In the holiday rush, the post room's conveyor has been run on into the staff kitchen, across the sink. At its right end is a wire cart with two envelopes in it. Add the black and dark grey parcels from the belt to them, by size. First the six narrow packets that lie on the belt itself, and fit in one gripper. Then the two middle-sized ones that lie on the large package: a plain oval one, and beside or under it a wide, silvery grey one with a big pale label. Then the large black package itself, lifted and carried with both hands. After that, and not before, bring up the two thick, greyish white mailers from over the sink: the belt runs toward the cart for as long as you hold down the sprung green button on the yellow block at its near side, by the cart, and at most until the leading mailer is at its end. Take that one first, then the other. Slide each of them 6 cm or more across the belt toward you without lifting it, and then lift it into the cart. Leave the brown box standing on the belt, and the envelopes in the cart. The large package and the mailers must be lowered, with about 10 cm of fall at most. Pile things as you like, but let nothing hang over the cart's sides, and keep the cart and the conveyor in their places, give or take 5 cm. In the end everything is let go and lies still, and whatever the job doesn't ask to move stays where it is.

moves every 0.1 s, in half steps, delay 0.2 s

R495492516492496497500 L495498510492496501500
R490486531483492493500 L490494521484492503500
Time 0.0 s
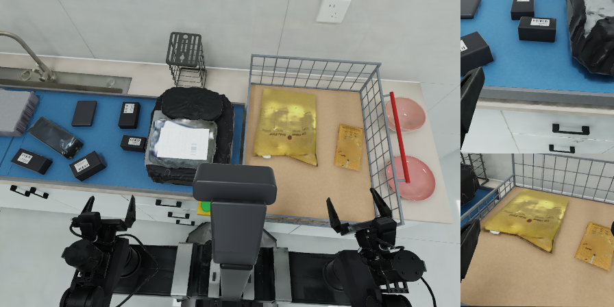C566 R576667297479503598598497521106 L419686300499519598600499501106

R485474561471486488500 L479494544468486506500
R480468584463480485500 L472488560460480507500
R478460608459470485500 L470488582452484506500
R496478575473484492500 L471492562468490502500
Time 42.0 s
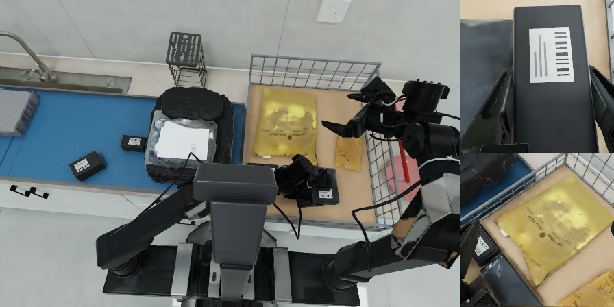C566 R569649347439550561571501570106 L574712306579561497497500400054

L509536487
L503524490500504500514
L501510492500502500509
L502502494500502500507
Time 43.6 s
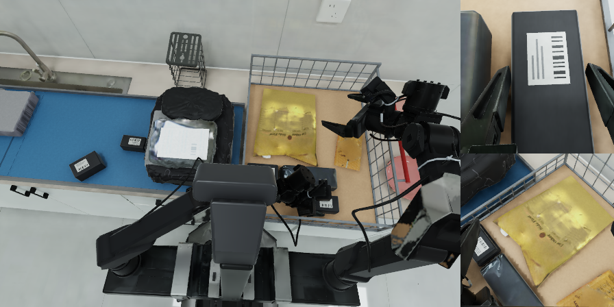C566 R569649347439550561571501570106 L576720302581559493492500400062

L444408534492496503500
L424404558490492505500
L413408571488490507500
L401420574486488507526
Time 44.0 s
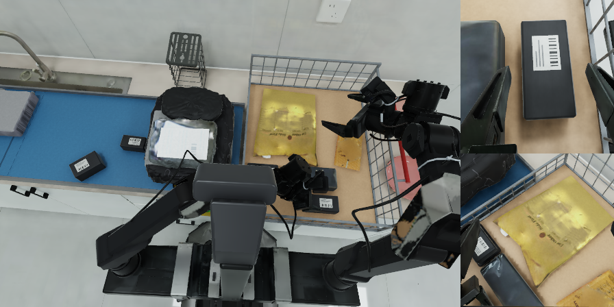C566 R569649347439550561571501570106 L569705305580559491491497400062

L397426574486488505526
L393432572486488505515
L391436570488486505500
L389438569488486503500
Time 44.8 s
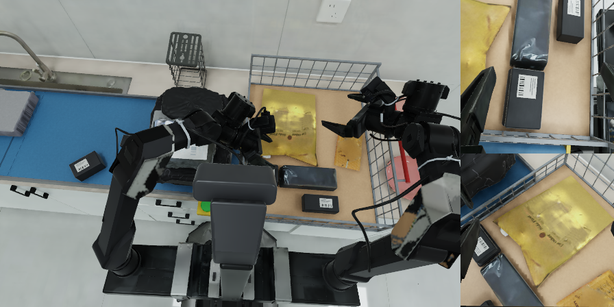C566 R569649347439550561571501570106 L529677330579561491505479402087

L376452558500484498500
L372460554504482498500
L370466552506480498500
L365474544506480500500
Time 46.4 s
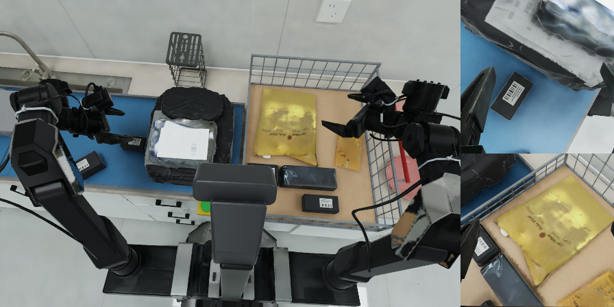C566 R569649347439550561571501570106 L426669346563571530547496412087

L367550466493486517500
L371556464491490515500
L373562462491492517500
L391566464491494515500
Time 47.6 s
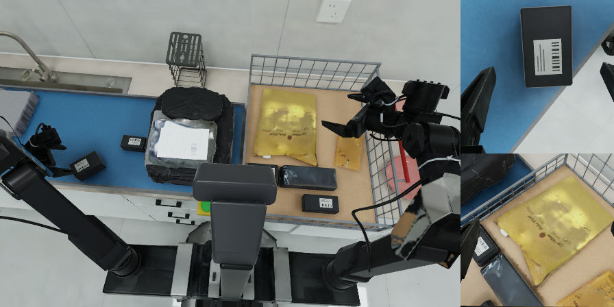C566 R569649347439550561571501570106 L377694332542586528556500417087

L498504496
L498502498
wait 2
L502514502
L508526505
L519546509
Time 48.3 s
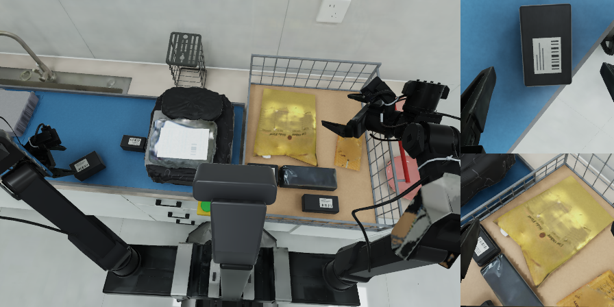C566 R569649347439550561571501570106 L377695331541587528556501417087

L525558512
L529562510500500498500
L527560510
L523544506
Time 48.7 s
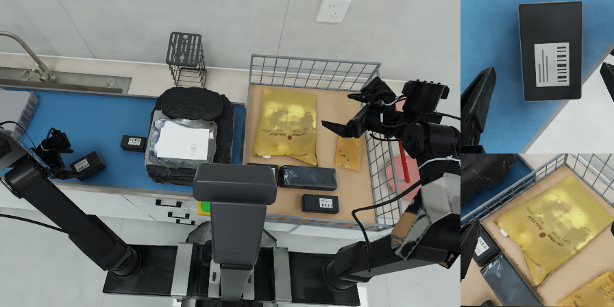C566 R569649347439550561571501570106 L379704333540587529556501417087

L518528505500500498500
L510514503500498498460
L506504504500500498460
L504500504500500498460
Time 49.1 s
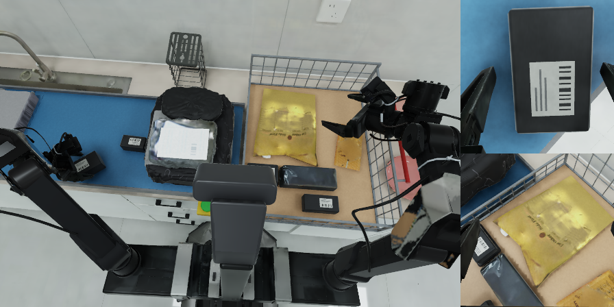C566 R569649347439550561571501570106 L382712334540587529557501418081

L504500504500502500460
L504500502500502500460
L504500504500502498460
L502500504
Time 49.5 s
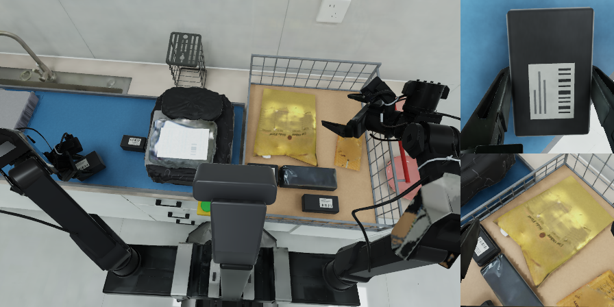C566 R569649347439550561571501570106 L382712334540587529557501418058

L504502502
hold
hold
L504478504502500500490
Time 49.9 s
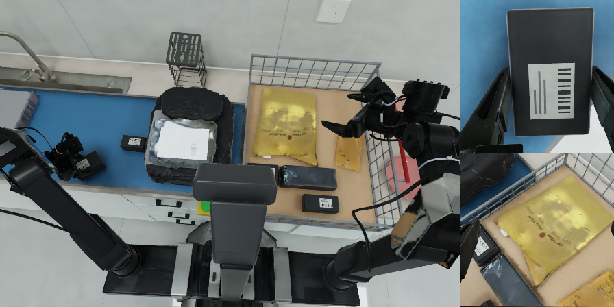C566 R569649347439550561571501570106 L382712334541587528557500418058

L509456507
L526426524510506501490
L541402541518510503490
L564398555522516502490
L575404562524520502490
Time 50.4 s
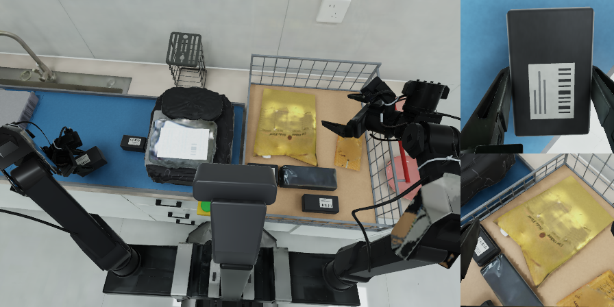C566 R569649347439550561571501570106 L387704337544585529555501417058

L589414565524524502490
L593418565524524502490
L601422563522524502490
L603426562522524502490
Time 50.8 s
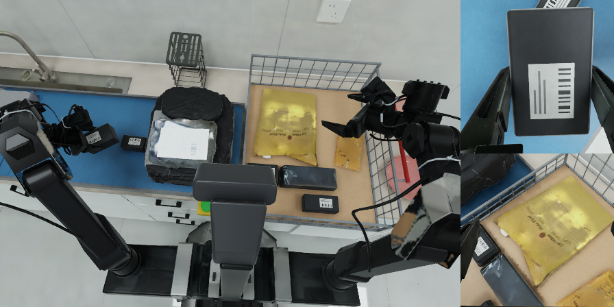C566 R569649347439550561571501570106 L402687349548580535544512411058

L607430560522526502490
L609434558522526504490
L613440556522524504490
L616446553520522502490
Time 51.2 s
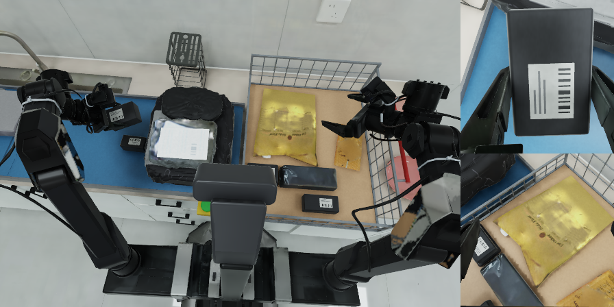C566 R569649347439550561571501570106 L423674361555576536529523407058

L624454543518520501490
L627458534518520501490
L632466520518522497490
L633470512518522495490
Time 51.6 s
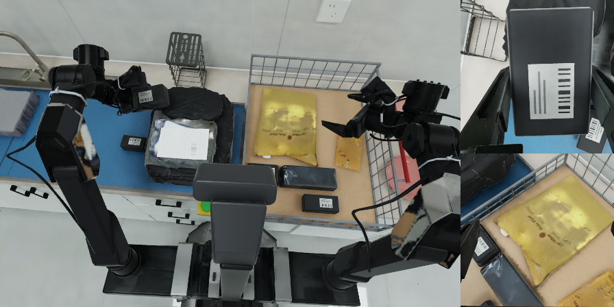C566 R569649347439550561571501570106 L447666370559573536516533407058

L634480496514522495490
L635486484512522493490
L632498468505522492490
L627506458501520492490
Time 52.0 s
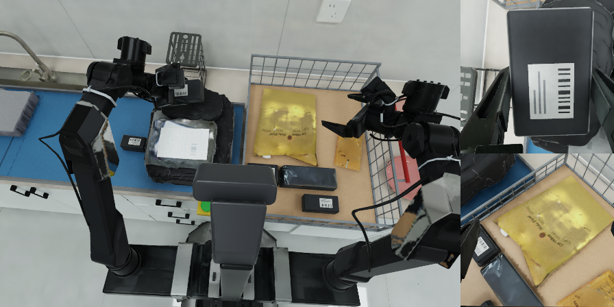C566 R569649347439550561571501570106 L473662371566568533503541409058

L620520445496518494490
L616526437494518496490
L605536428490514501490
L598540422488512501490
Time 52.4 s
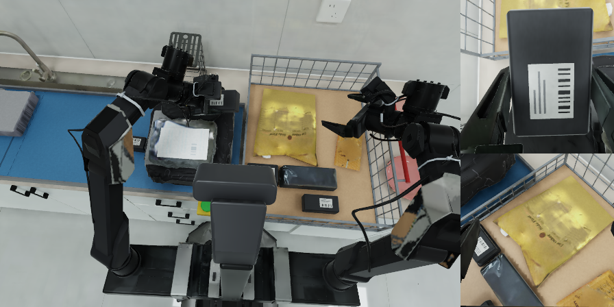C566 R569649347439550561571501570106 L502665361574564521491539408058

L592550415482508505490
L586556413481504509490
L577560408481502511490
L569564404481502513490
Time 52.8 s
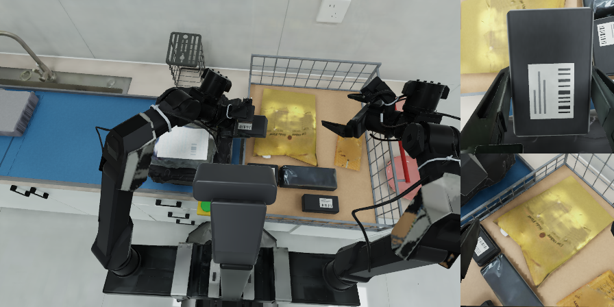C566 R569649347439550561571501570106 L518674347572568510486529405058

L561570403481498517490
L555572404483494517490
L547580404485494519490
L537588407486494521490
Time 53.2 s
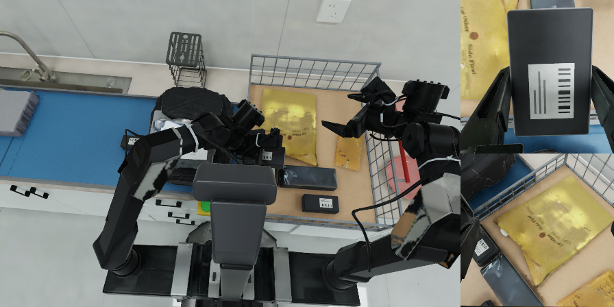C566 R569649347439550561571501570106 L532688328564576501486513402058

L526588426489494517490
L520586440493494515490
L509570463497494510490
L506554477498498506490
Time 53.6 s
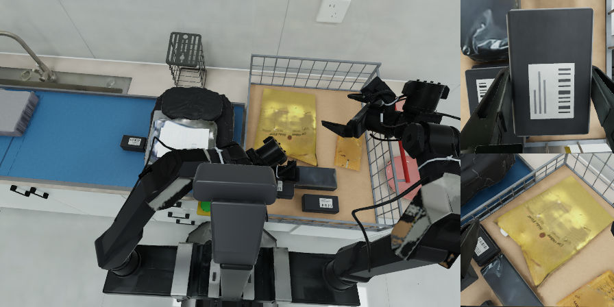C566 R569649347439550561571501570106 L539706310554584496489502401058

L504540494
L502536502
L498520504502496500514
L498504506502496500509
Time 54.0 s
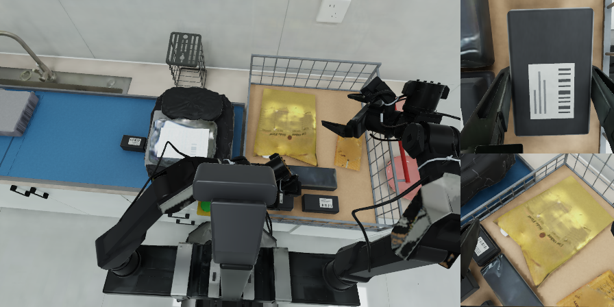C566 R569649347439550561571501570106 L541717305550586494490499400058

L498496506502498500507
L498494504
L498494504
L498496504
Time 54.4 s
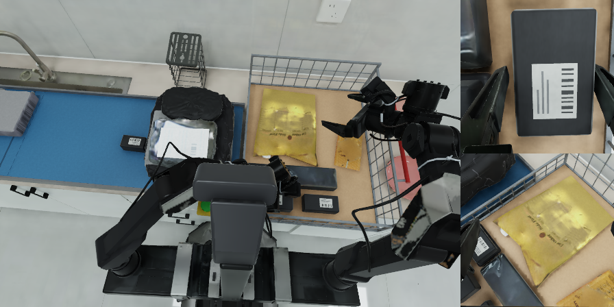C566 R569649347439550561571501570106 L541719306550586496491500400066

L498496504
L498496504
L500496504
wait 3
L494480500
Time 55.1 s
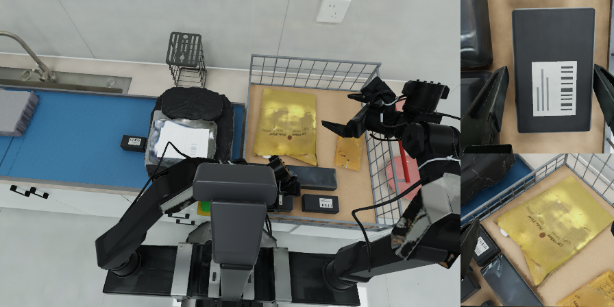C566 R569649347439550561571501570106 L540719306550586496491500400066

L488460503
L475424510498502498500
L465398517498504494500
L442386530499506490500
L427388538499508488500
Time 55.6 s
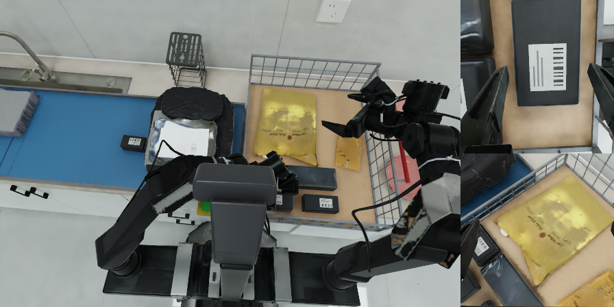C566 R569649347439550561571501570106 L536710306548587494490498400066

L411400541501506490510
L405408539501506492510
L398414536504506494506
L396416536508504493500
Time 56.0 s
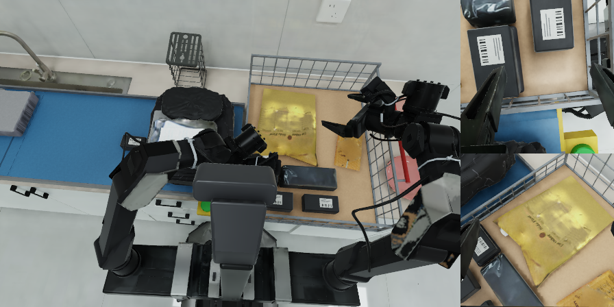C566 R569649347439550561571501570106 L522689312554583490483499401072

L394418534512502495500
L390420534514502497500
L386428533518498501500
L384436535520494504500
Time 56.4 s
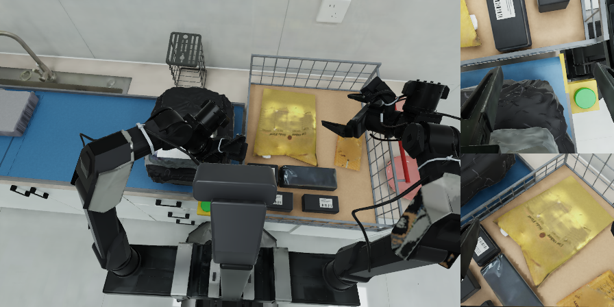C566 R569649347439550561571501570106 L501674318555583491478504403075

L378446531519494509500
L374456536519490513500
L372474538517486515500
L371484538513484515500
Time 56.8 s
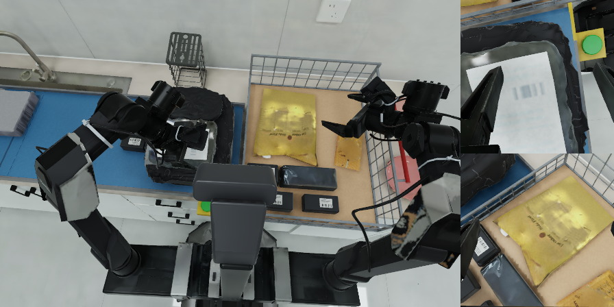C566 R569649347439550561571501570106 L477663324552586502478515404075

L371502540507480515500
L373514542505480514500
L377532545499482510500
L381544549494482506500
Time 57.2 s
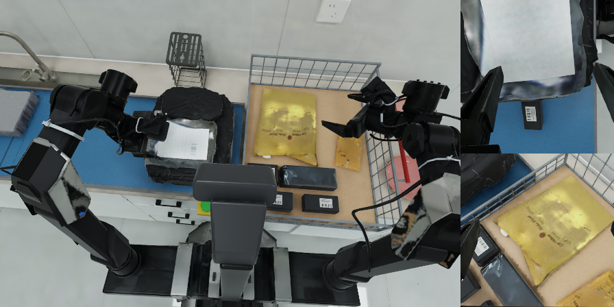C566 R569649347439550561571501570106 L452661331542590514483522404075

L390564557488484503500
L396572560486488499500
L408586561485492493500
L416594561485494491500
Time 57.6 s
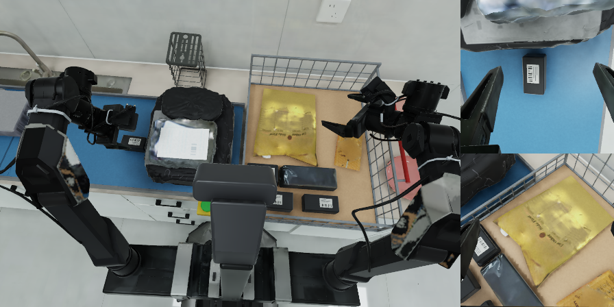C566 R569649347439550561571501570106 L430670341537592515490520402075

L438596551487498491500
L453594544491498491500
L472570528494500494500
L483548513496500496500
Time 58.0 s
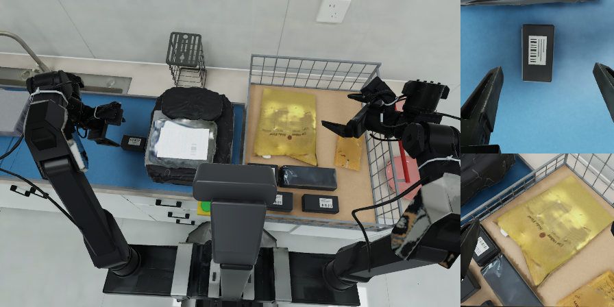C566 R569649347439550561571501570106 L416688351542590507493512401075

L494522506
L496508502
hold
hold
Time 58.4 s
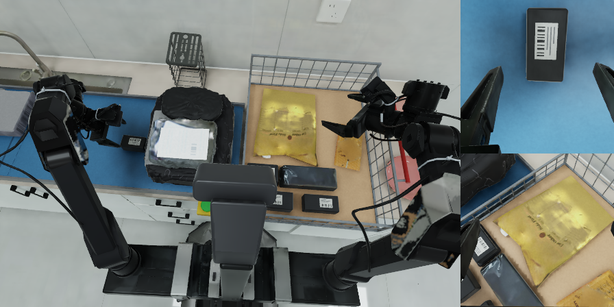C566 R569649347439550561571501570106 L413695354544590506493510401075

L504514502
L508528501
L516548499
L522560498
L524564498
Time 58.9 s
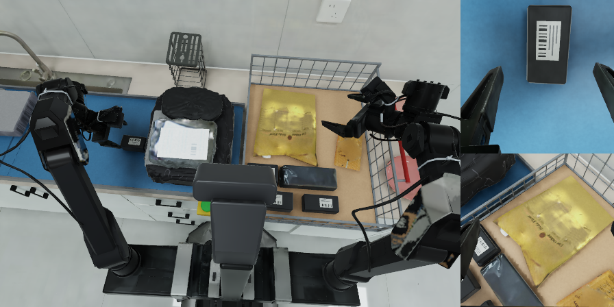C566 R569649347439550561571501570106 L414699355544590507493511401075

L524562498
L518546499
L514532497
L506516498498502500460
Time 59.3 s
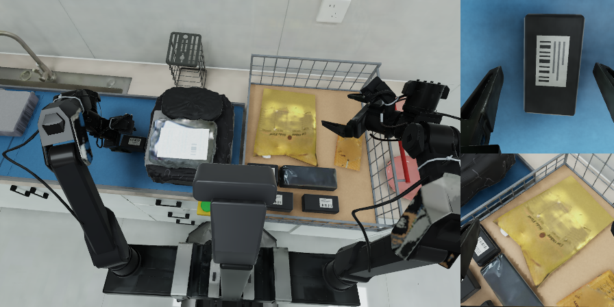C566 R569649347439550561571501570106 L418710355544589507493511401075

L504508498498502500460
L502504500498502500460
L502502500500500500460
L502504498498500500460
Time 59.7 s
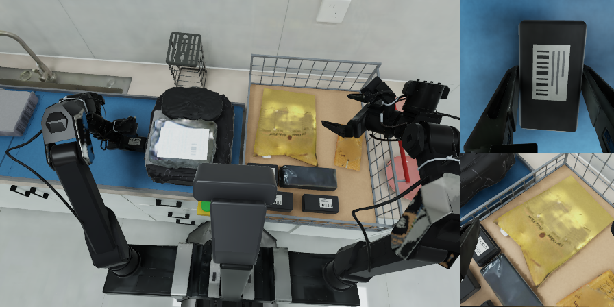C566 R569649347439550561571501570106 L419713355545589506493511401047

L502504500498502500460
hold
L502504498
hold
